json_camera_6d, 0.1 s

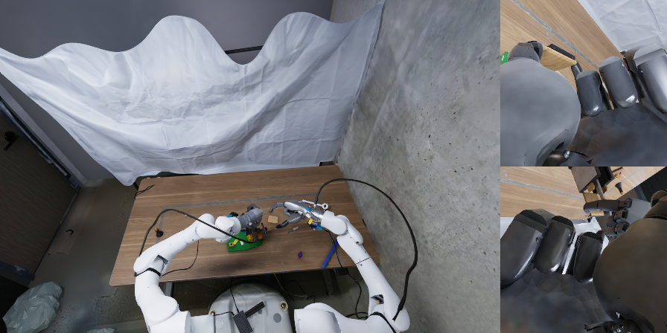R 122 249 1085, -62 66 41, 31 70 -65, 71, tips -80 -126 220, -80 -211 221, -31 -144 124, -10 -148 121, 4 -149 111. L -8 234 1180, -24 -27 93, 96 -20 18, 43, tips -55 135 228, -53 190 229, -23 143 133, -4 147 129, 11 154 118. Camera 1311, -3 -66 -75
{"right": {"position": [0.122, 0.249, 1.085], "rotation": [0.718, 0.276, 0.639, 0.310, 0.696, -0.648], "gripper": 0.071, "thumb": [-0.080, -0.126, 0.220], "index": [-0.080, -0.211, 0.221], "middle": [-0.031, -0.144, 0.124], "ring": [-0.010, -0.148, 0.121], "little": [0.004, -0.149, 0.111]}, "left": {"position": [-0.008, 0.234, 1.180], "rotation": [-0.137, -0.942, -0.305, 0.962, -0.199, 0.185], "gripper": 0.043, "thumb": [-0.055, 0.135, 0.228], "index": [-0.053, 0.190, 0.229], "middle": [-0.023, 0.143, 0.133], "ring": [-0.004, 0.147, 0.129], "little": [0.011, 0.154, 0.118]}}

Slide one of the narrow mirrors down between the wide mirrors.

{"right": {"position": [0.122, 0.249, 1.085], "rotation": [0.718, 0.275, 0.640, 0.310, 0.697, -0.647], "gripper": 0.072, "thumb": [-0.079, -0.126, 0.220], "index": [-0.080, -0.210, 0.222], "middle": [-0.031, -0.144, 0.124], "ring": [-0.010, -0.148, 0.122], "little": [0.004, -0.150, 0.111]}, "left": {"position": [-0.011, 0.231, 1.176], "rotation": [-0.142, -0.938, -0.316, 0.964, -0.203, 0.170], "gripper": 0.000, "thumb": [-0.055, 0.135, 0.228], "index": [-0.053, 0.189, 0.229], "middle": [-0.023, 0.143, 0.133], "ring": [-0.004, 0.147, 0.129], "little": [0.011, 0.155, 0.117]}}
